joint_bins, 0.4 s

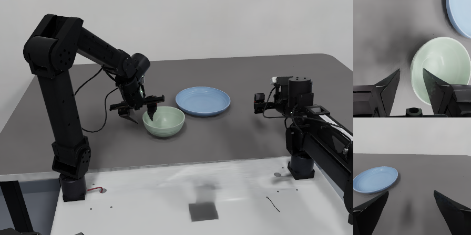R joints 1 2 0 -11 -6 0, 243 -286 108, 95 9 -28, 9 -100 -2, 90. L joints -34 86 49 -29 3 -26, 266 112 45, 28 -26 -92, -18 -96 21, 43. Camera -706 133 653, 84 -11 -53, -13 -99 0

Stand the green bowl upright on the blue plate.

128 128 128 128 128 128 255 128 127 126 130 128 127 0
